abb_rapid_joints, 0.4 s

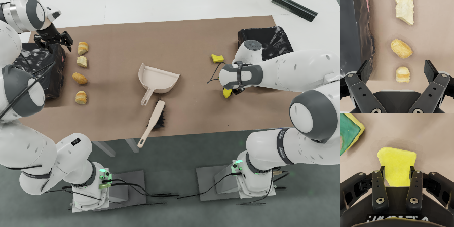R joints -7 -14 18 -159 11 146 56, 373 -334 25, 0 1 -100, -80 -60 -1, 44. L joints 37 -1 -32 -114 -1 114 5, 548 495 202, 0 0 -100, 7 -100 0, 86. Camera -167 13 974, 41 -2 -91, -7 -100 0
T_ROB_R: MoveAbsJ [-7.4,-13.8,18.4,-159.1,10.6,146.2,56.2], vmax, fine, tool0;
T_ROB_R: g_MoveTo 43.8;
T_ROB_L: MoveAbsJ [36.8,-0.8,-31.7,-114.2,-0.7,114.3,5.2], vmax, fine, tool0;
T_ROB_L: g_MoveTo 86.3;

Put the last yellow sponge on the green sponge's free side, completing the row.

T_ROB_R: MoveAbsJ [-8.9,-13.3,19.7,-159.0,9.6,146.7,56.6], vmax, fine, tool0;
T_ROB_R: g_MoveTo 3.6;
T_ROB_L: g_MoveTo 86.5;
